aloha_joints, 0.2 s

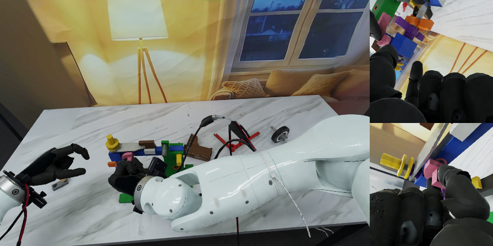R joints -15 -75 -23 -103 -113 -8 32, 421 153 215, 86 4 -51, 4 -100 -1, 11, tips 21 -135 196, 28 -138 192, -1 -111 118, 8 -116 107, 22 -114 97. L joints -133 7 177 -93 0 -33 40, 419 282 220, 5 -96 -27, 100 3 6, 29, tips -14 137 198, -4 164 191, -10 125 107, -2 127 93, 8 125 80. Camera 77 -4 704, 72 -1 -70, -4 -100 -2
[-2.314, 0.121, 3.097, -1.626, -0.003, -0.574, 0.696, 0.32, -0.014, 0.137, 0.198, -0.004, 0.164, 0.191, -0.010, 0.125, 0.107, -0.002, 0.127, 0.093, 0.008, 0.125, 0.080, -0.256, -1.306, -0.407, -1.804, -1.974, -0.133, 0.562, 0.12, 0.021, -0.135, 0.196, 0.028, -0.138, 0.192, -0.001, -0.111, 0.118, 0.008, -0.116, 0.107, 0.022, -0.114, 0.097]

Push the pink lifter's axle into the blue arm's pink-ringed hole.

[-2.314, 0.121, 3.097, -1.626, -0.003, -0.574, 0.696, 0.35, -0.014, 0.137, 0.198, -0.004, 0.163, 0.190, -0.010, 0.125, 0.107, -0.002, 0.127, 0.093, 0.008, 0.125, 0.080, -0.254, -1.308, -0.402, -1.783, -1.971, -0.130, 0.546, 0.00, 0.021, -0.135, 0.197, 0.028, -0.139, 0.192, -0.001, -0.111, 0.118, 0.008, -0.116, 0.107, 0.022, -0.114, 0.097]
